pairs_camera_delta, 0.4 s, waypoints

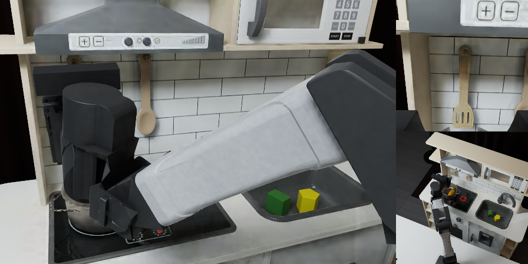R -181 1 552, -35 -47 81, 94 -12 33, 36. Camera 417, 5 -92 -39

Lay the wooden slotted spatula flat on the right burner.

position x=+3 y=-7 z=+11 rotation rx=+2.2 ry=+0.5 rz=+1.1
